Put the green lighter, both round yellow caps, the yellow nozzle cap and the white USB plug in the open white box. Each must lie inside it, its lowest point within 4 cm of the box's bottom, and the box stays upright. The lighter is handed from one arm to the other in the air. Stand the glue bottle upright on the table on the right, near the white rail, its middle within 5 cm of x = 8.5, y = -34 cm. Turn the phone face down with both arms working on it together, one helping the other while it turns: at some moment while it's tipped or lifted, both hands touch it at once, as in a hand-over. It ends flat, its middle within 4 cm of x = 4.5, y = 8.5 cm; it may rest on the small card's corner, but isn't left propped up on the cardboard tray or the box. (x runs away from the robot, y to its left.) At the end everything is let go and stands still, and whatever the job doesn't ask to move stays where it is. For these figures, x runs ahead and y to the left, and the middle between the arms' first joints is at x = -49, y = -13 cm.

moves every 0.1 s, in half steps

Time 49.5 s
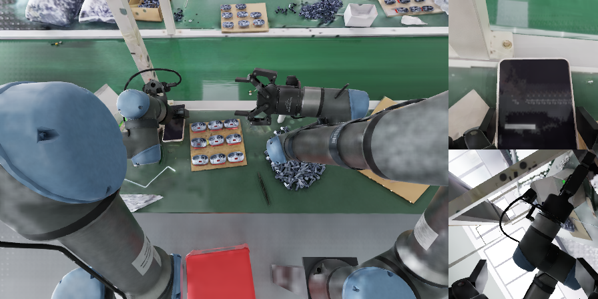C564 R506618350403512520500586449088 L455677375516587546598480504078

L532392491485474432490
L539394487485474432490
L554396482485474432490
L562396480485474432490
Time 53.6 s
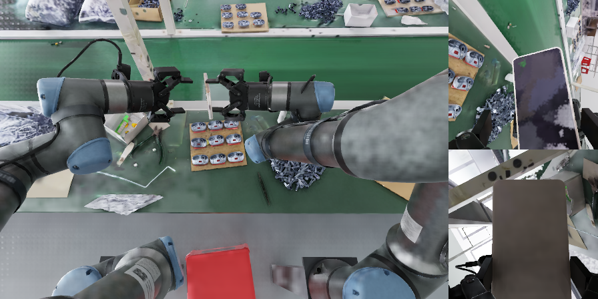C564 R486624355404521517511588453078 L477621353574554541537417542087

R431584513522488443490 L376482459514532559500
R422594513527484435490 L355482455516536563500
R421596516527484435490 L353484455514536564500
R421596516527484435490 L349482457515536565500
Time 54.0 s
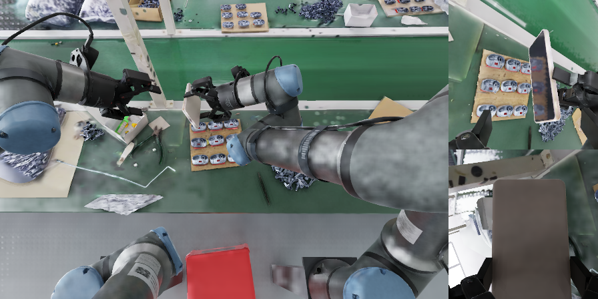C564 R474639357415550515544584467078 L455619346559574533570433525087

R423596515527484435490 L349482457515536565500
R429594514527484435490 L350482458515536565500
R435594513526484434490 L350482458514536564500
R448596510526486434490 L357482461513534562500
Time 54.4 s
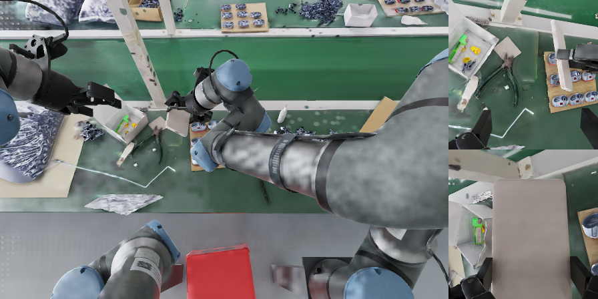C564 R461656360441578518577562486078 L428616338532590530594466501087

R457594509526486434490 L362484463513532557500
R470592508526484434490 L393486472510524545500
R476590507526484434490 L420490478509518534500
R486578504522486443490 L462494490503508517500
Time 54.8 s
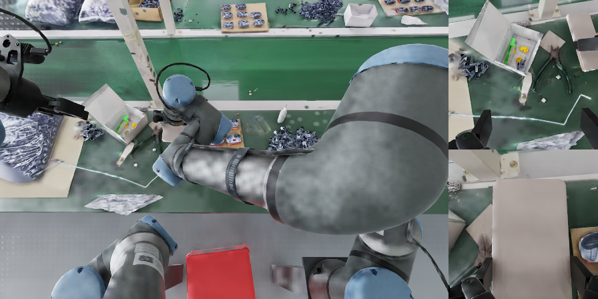C564 R455673362475592529597525502078 L407613333509594533598496483087

R492566502518488452490 L483498494502504508500
R498546501512492470490
R500538500508494479490
R502528499504498491490
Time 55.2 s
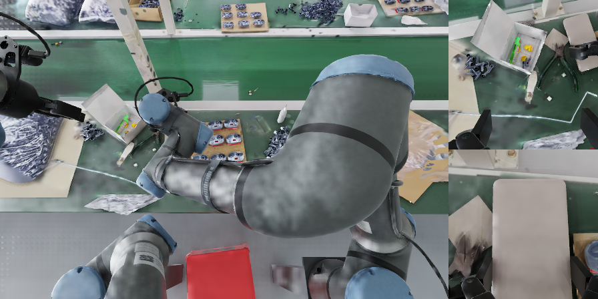C564 R454682362495593537600502509078 L405613332507594533598500481087

R499528498
R500518500500500500514
R502512499500500500510
R502504499500500500510
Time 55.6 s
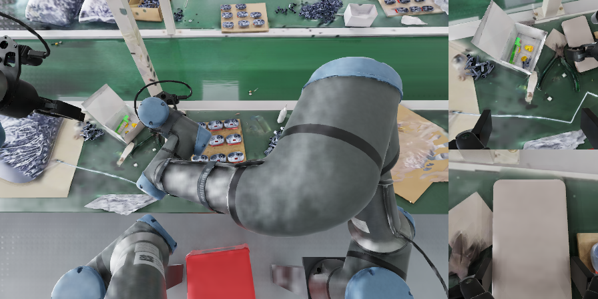C564 R454685362496593538600500509084 L405613332507594534598500481087

R503504498499500498508
R502502499
hold
hold
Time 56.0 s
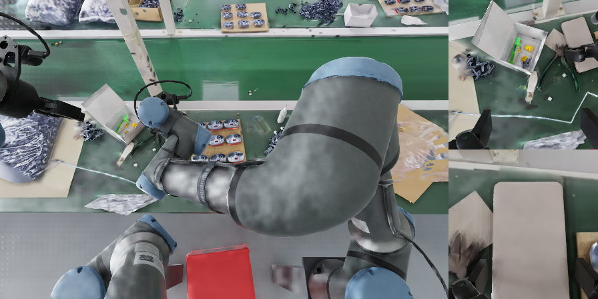C564 R454686362497593537600500509088 L405613332506594534598500481087

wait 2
R501478497
R501452497
R499410491
R497386488
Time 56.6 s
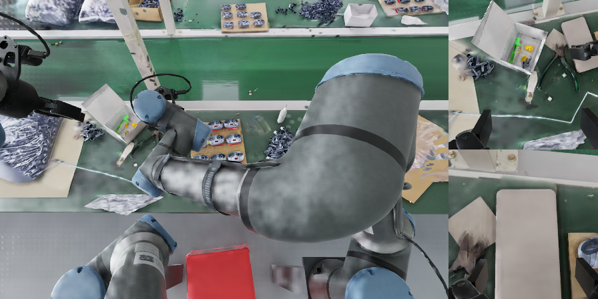C564 R454679362497593537600499509088 L405613332506594534598500481087

R497382476
R498392469
R499420466
R499438470
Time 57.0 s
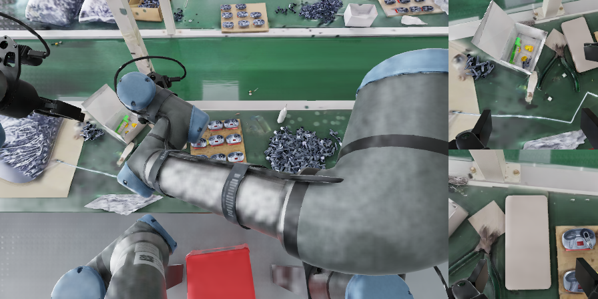C564 R454660357497593537600500509088 L405613332506594534598500481087

R500470484
R500486493
hold
hold
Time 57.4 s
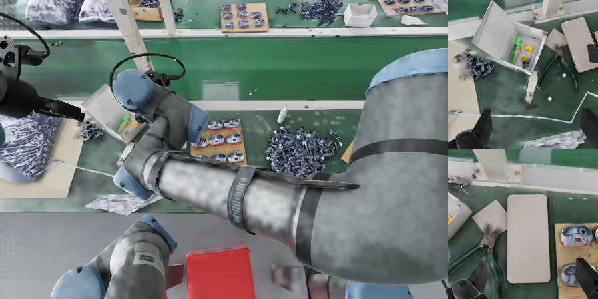C564 R454656355497593537600500509088 L405613332506594534598500481087

hold
hold
hold
hold
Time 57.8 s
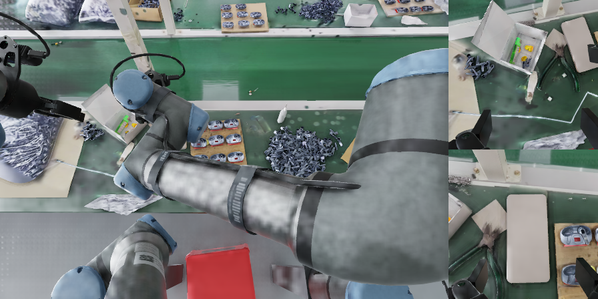C564 R454656355497593537600500509088 L405613332506594534598500481087

hold
hold
hold
hold
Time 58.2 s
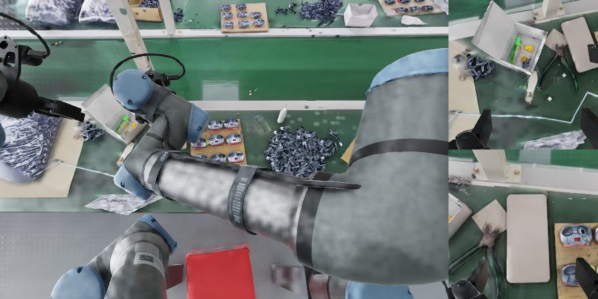C564 R454656355497593537600500509088 L405613332506594534598500481087

hold
hold
hold
hold
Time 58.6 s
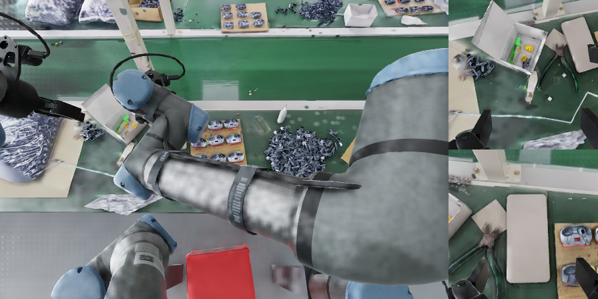C564 R454656355497593537600500509088 L405613332506594534598500481087

done
